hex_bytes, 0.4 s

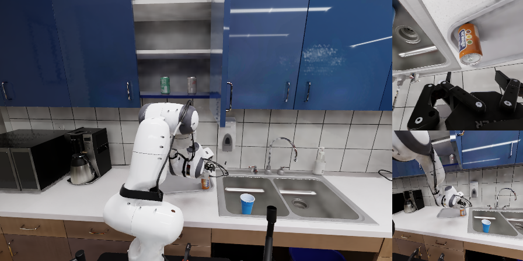R 60 584 1097, 23 73 65, -94 -1 33, 87. Camera 736, 0 27 96, 100 0 0

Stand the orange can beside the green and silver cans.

98A80AA8B800800800015
